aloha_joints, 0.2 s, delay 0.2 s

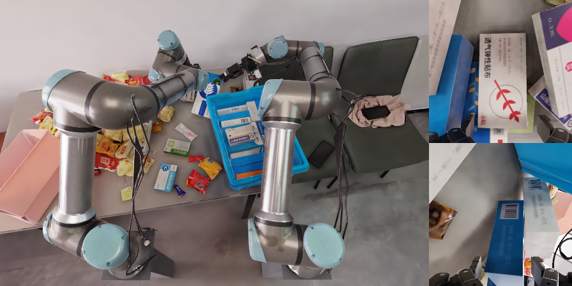R joints 83 -28 47 -69 -33 -72, 768 -39 80, -25 87 -43, -54 24 80, 66. L joints 68 -49 82 -144 -89 -13, 794 129 83, 36 -12 -93, 17 98 -6, 82. Camera -112 -16 993, 50 2 -87, 0 -100 -2
[1.185, -0.858, 1.423, -2.520, -1.547, -0.223, 0.93, 1.450, -0.490, 0.812, -1.206, -0.585, -1.249, 0.76]

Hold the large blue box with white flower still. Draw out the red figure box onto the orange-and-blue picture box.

[1.184, -0.824, 1.418, -2.557, -1.545, -0.227, 0.73, 1.455, -0.490, 0.817, -1.216, -0.580, -1.242, 0.57]
